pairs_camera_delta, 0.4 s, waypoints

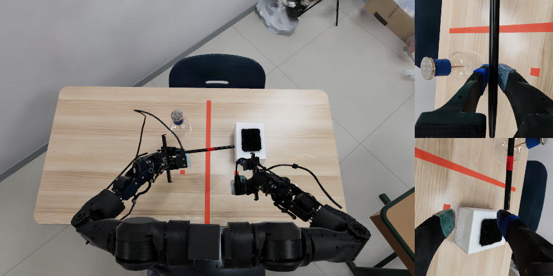R 109 109 1027, -53 -22 82, -13 -94 -33, 49. L -94 54 1075, 51 -21 83, 10 98 18, 11. Camera 1179, 1 -37 -93

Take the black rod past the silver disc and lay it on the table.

R: position x=+14 y=+3 z=-8 rotation rx=+0.0 ry=-0.1 rz=+0.5 grip=+1 | L: position x=-31 y=-36 z=-5 rotation rx=-1.5 ry=-2.3 rz=-6.8 grip=-11
